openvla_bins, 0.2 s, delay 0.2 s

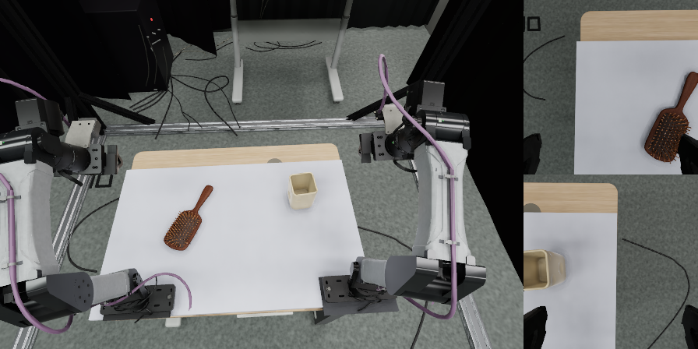R 297 -61 718, -3 6 100, 100 -7 3, 90. L -402 -28 710, -1 6 100, 100 -4 1, 90. Camera 887, -1 -53 -85

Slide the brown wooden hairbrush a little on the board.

107 129 134 135 114 98 130 128 128 128 128 128 128 255
